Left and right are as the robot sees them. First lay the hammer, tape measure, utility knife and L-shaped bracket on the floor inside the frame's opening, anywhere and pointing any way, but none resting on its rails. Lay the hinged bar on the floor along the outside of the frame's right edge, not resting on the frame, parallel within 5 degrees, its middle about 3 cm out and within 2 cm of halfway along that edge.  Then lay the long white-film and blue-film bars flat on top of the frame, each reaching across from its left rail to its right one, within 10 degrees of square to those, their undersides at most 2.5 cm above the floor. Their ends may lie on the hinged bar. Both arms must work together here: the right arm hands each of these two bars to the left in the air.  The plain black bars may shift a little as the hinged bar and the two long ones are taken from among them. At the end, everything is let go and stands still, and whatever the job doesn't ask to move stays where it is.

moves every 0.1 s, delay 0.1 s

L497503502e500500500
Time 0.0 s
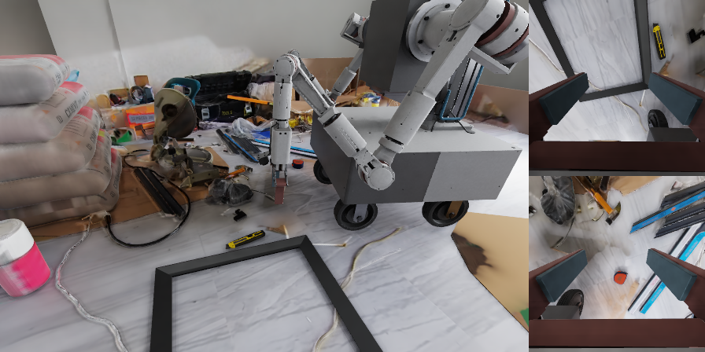C528 R514601603474597497491500600078e590588626 L508594399497600497492503600079e571574398

L489513508499496500500e501501501
L479523517498493502500e501502503
L472535525497492502500e501502504
L469546532497490502500e501502505
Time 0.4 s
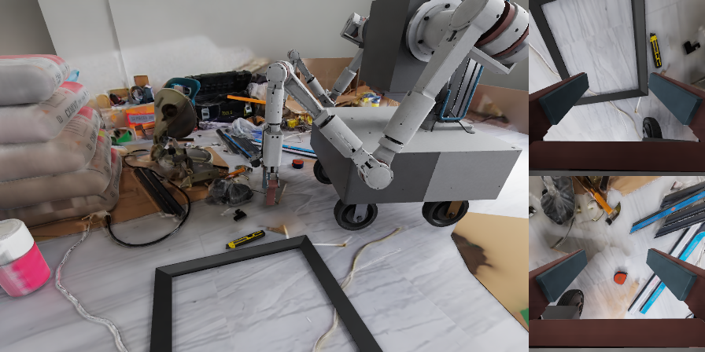C528 R514601603474597497491500600078e590588626 L496605408494600495481504598079e571575399

L468555538497489504500e501503507
L471563542497489505500e502504507
L477567544497490505500e501503508
L483568543498490506500e501503508
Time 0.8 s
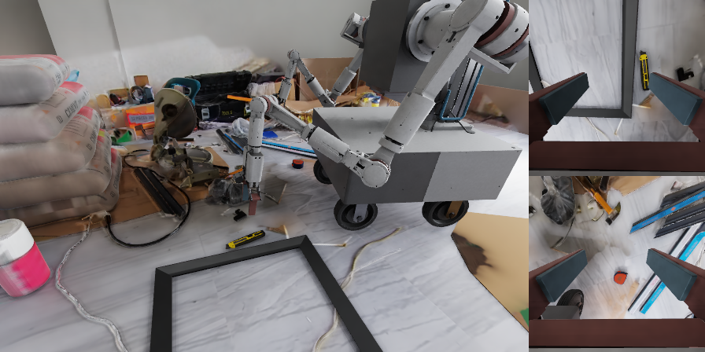C528 R514601603474597497491500600078e590588626 L483631427486599490464504593079e571576402

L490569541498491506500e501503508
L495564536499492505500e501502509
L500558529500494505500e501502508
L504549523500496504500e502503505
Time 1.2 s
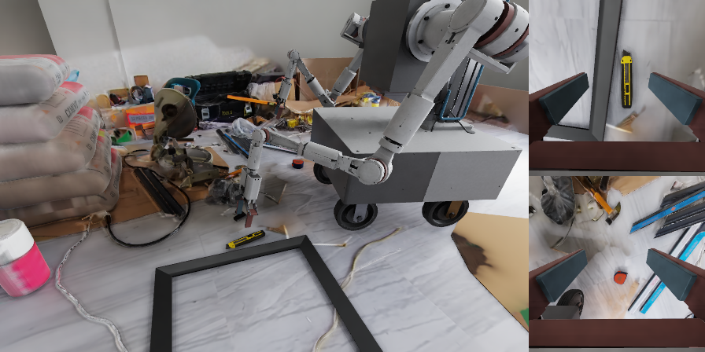C528 R514601603474597497491500600078e590588626 L479654441480597489453500588079e571576405

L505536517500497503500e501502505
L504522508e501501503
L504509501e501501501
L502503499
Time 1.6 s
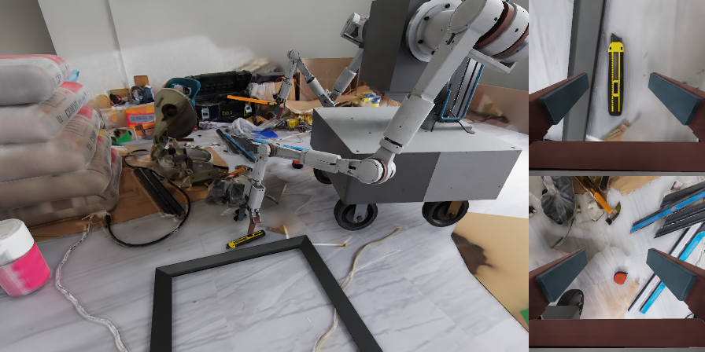C528 R514601603474597497491500600078e590588626 L480664446478597488451499587079e571577407

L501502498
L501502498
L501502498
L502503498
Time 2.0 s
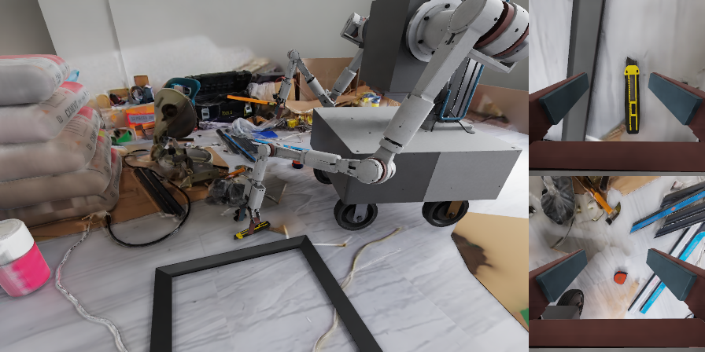C528 R514601603474597497491500600078e590588626 L480663447477597488451499587079e571577407

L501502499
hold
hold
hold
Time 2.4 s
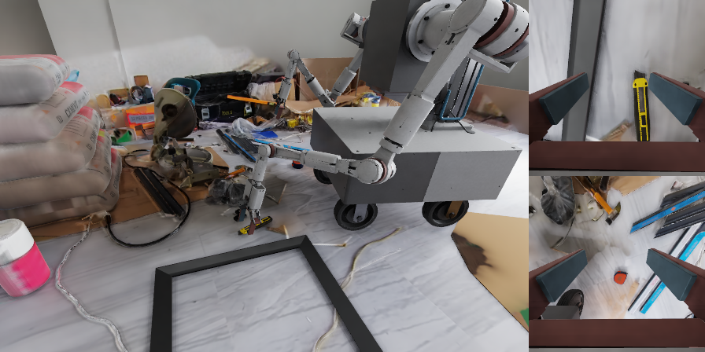C528 R514601603474597497491500600078e590588626 L481664446478597488451499587079e571577407

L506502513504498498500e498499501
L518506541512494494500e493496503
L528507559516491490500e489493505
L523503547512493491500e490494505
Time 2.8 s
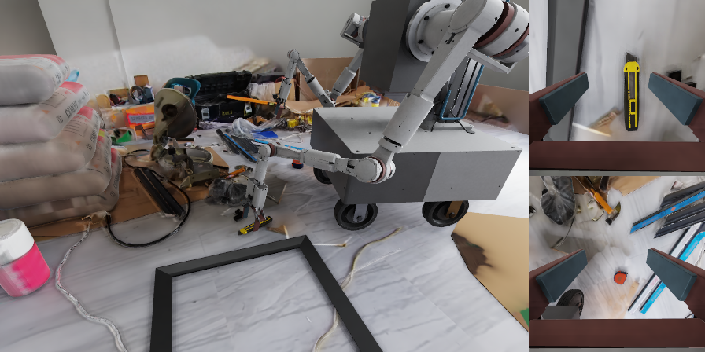C528 R514601603474597497491500600078e590588626 L489666464488599503442490581079e569576408

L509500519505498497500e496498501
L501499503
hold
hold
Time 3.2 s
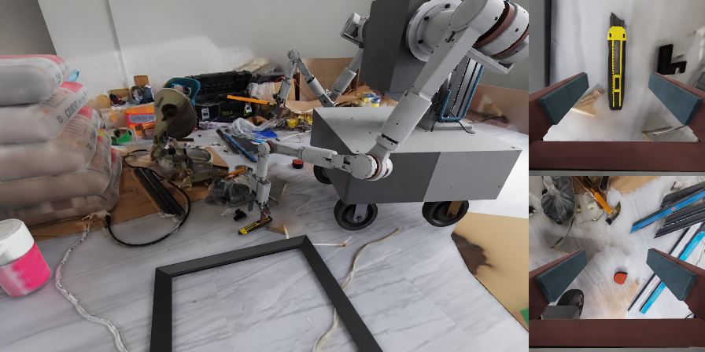C528 R514601603474597497491500600078e590588626 L490666467490599506441489580079e567575409

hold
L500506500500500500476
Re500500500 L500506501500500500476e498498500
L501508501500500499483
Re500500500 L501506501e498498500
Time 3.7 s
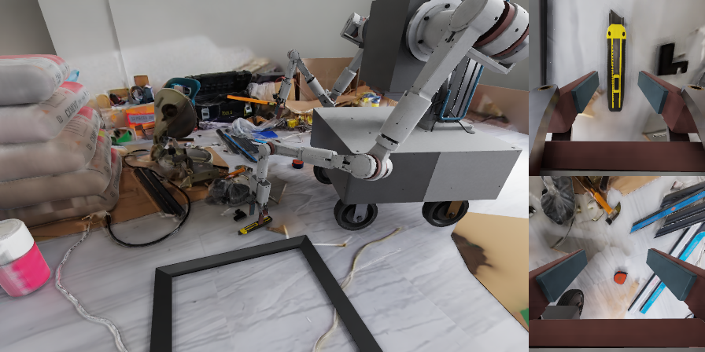C528 R514601603474597497491500600078e590588626 L490669467490599506441489580053e567574409

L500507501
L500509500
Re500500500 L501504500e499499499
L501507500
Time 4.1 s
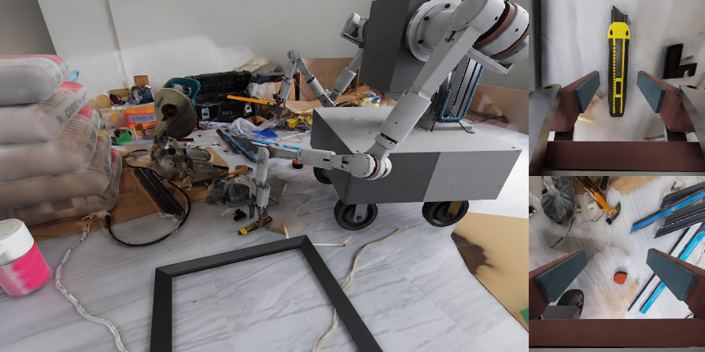C528 R514601603474597497491500600078e590588626 L491671467490599506441489580053e566574409

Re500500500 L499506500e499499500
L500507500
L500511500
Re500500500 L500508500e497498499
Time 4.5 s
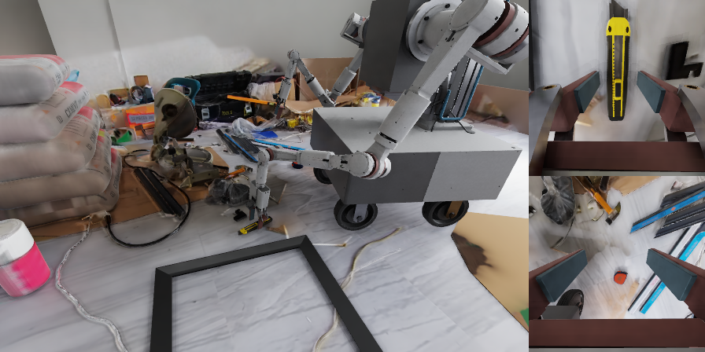C528 R514601603474597497491500600078e590588626 L490675467490599506440489580053e566573410

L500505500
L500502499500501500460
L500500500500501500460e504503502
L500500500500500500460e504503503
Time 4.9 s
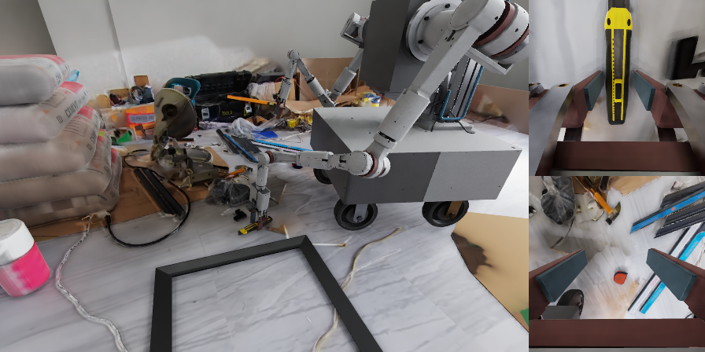C528 R514601603474597497491500600078e590588626 L490677467490599506441489580031e565573410

L500501499500499500470
L500500501500500500470
L501500500500501500470
L500491500
L499481500
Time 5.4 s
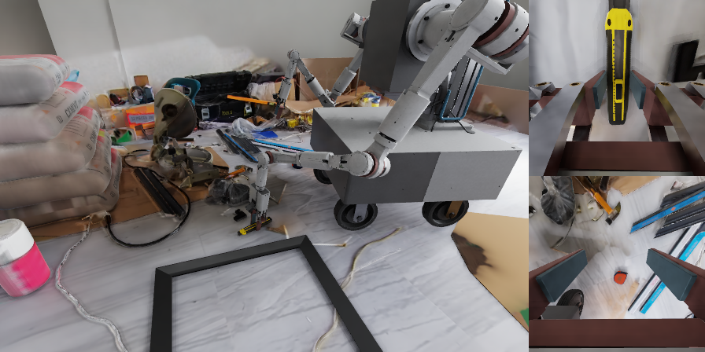C528 R514601603474597497491500600078e590588626 L491675467490599506442490581031e566574410

L500471500
L500463499e506504496
L499468501e507505501
L499477500
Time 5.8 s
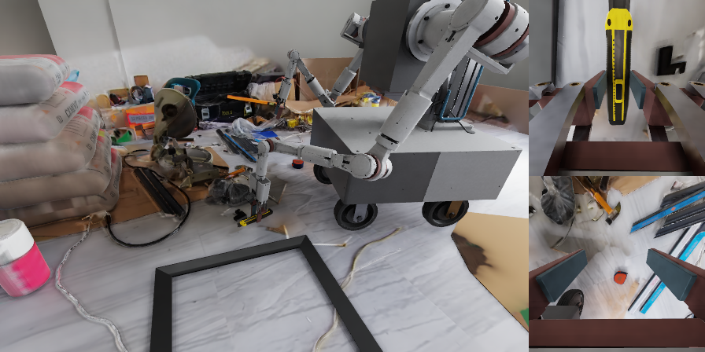C528 R514601603474597497491500600078e590588626 L490662466490599505441490580031e567574408

L499489501
L499497500
hold
hold
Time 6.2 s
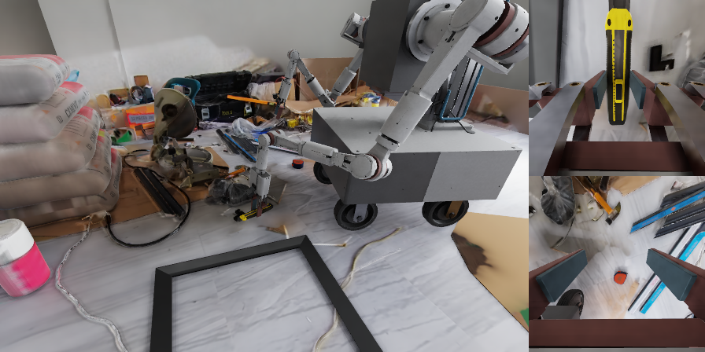C528 R514601603474597497491500600078e590588626 L491659467490599506442489581031e568575406

L498502492e502501497
L494508468499500500490e506503489
L491513438498500499490e511504478
L490517412497500498490e515504471
L492517394496500499490e519504466
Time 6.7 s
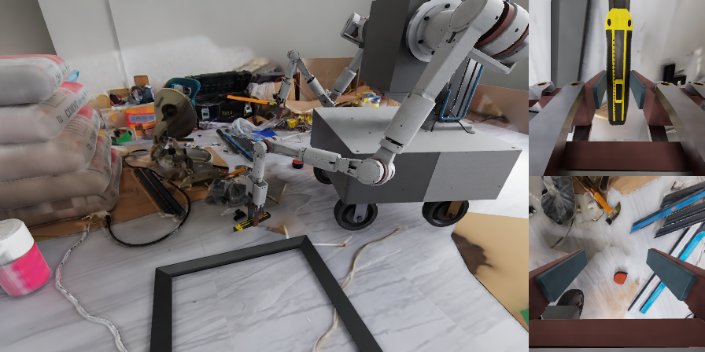C528 R514601603474597497491500600078e590588626 L487663444491600504443491582031e572575399

L497514384496500499490e521503463
L503510385496500499490e521501465
L507505397496500500490e519500470
L509502419496500500490e516499477
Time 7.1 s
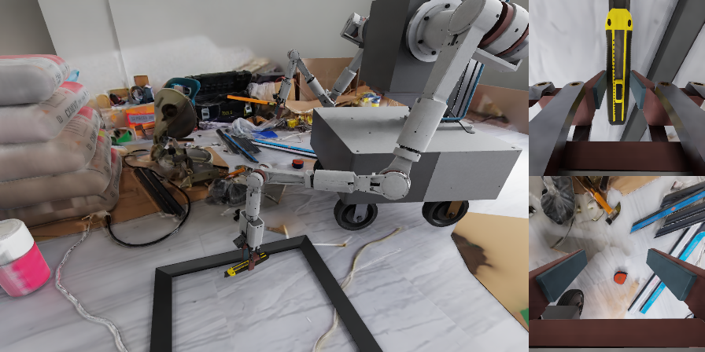C528 R514601603474597497491500600078e590588626 L488668396492600498444498583031e579576386

L507500449e509499486
L503499481e503499495
L501500497
hold
